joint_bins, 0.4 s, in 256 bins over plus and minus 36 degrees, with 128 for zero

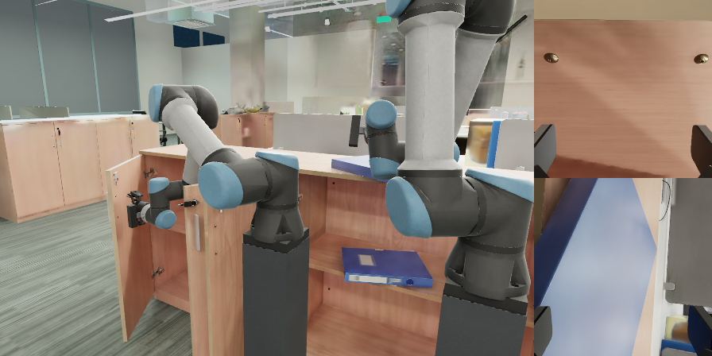R joints -144 -80 145 -220 -107 -79, 366 88 520, 87 26 -41, 41 7 91, 85. L joints -112 -27 88 -61 -282 90, 131 1071 219, 17 99 0, 0 0 100, 85. Camera -803 -215 678, 83 51 -22, 53 -85 0

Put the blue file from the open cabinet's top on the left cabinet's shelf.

145 175 141 57 99 128 255 128 128 128 128 128 128 255
